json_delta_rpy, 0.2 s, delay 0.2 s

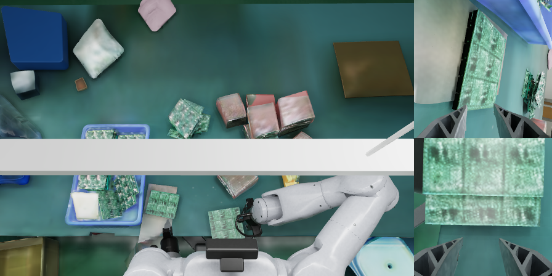R 183 -96 70, -4 22 -97, 99 16 0, 30. L 173 208 60, 82 14 -56, 55 10 83, 23. Camera 52 45 1311, 36 1 -93, 1 -100 -1

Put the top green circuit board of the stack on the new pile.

{"right": {"grip": 0.36}, "left": {"position": {"x": 8.1, "y": -64.9, "z": 11.0}, "rotation": {"roll": -2.3, "pitch": -6.1, "yaw": -15.9}, "grip": 0.29}}
